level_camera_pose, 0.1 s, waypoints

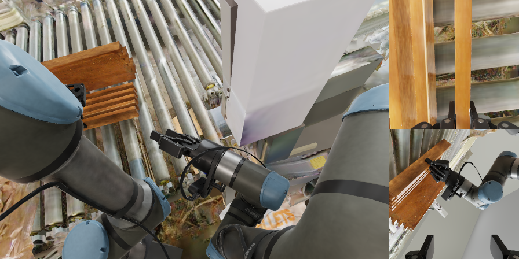R -151 501 280, -86 0 50, -29 -82 -50, 69. L -518 687 449, 0 100 0, 24 0 -97, 16. Camera 743, -11 86 49, 99 13 0
R462625320414500550471418450069 L371672362500600500524500403016

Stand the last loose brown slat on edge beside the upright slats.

R462625320414501551471418451070 L370674364500600500525500403000
